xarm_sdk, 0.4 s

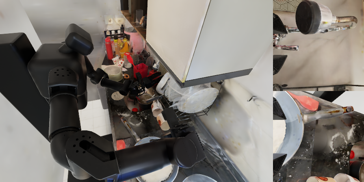R 369 -396 204, -19 48 -85, 98 17 -13, 63. L 606 94 233, 95 13 27, 14 -99 0, 41. Camera 181 -679 837, 20 72 -67, 96 -27 0
right.set_servo_cartesian([368.8, -396.5, 203.9, -171.6, -30.5, 95.6])
right.set_gripper_position(517)
left.set_servo_cartesian([606.1, 94.4, 233.3, 0.8, -74.4, -172.8])
left.set_gripper_position(335)

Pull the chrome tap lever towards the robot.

right.set_servo_cartesian([369.1, -396.8, 204.1, -171.6, -30.4, 95.6])
right.set_gripper_position(525)
left.set_servo_cartesian([614.5, 92.3, 238.2, -0.2, -73.5, -172.1])
left.set_gripper_position(331)
